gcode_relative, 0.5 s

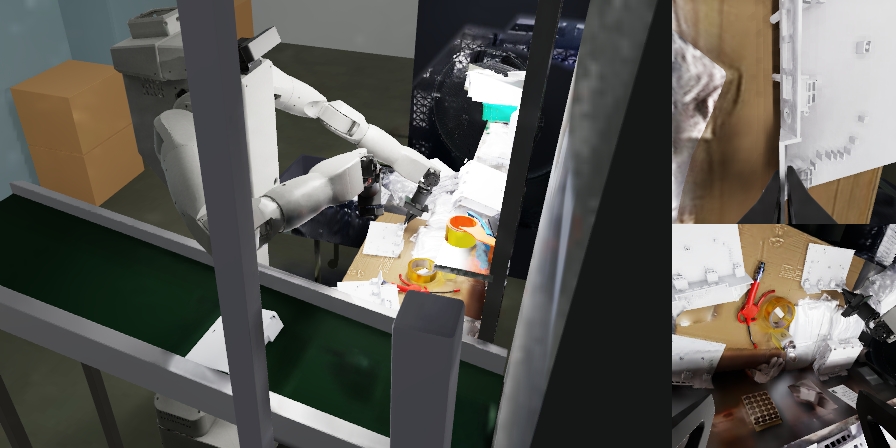R 475 -2 463, -1 52 -85, -29 81 50, 89. L 460 552 41, -35 -25 -90, -91 -14 39, 4. Camera 884 -1451 1418, -28 78 -56, 94 34 0

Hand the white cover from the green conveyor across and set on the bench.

T1 G91 G1 X0.1 Y-0.5 Z-0.2 A0.0 B0.0 C-0.3 S90.0
T2 G91 G1 X0.2 Y0.5 Z1.6 A0.0 B0.0 C0.0 S0.0
